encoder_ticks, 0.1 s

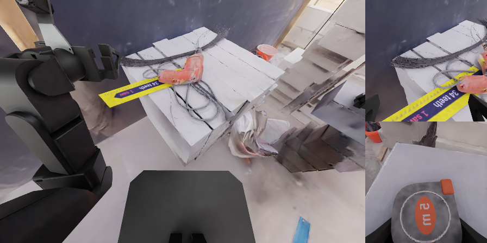R joints -54 84 84 -75 -109 -23 3, 513 -713 603, 65 -49 -58, -61 -79 0, 62. L joints 19 -16 4 137 19 7 -83, 517 242 783, 95 -9 -31, -9 -100 0, 99. Torso joints 234. Base. Camera 218 23 956, 50 0 -87, 0 -100 1
1436,3006,3000,1190,809,1782,2079,62,2261,1867,2095,3607,2261,2124,1105,99,234,0,0,2048

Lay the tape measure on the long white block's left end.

1438,3003,3000,1193,808,1784,2077,44,2261,1867,2095,3607,2261,2124,1105,99,234,0,0,2048
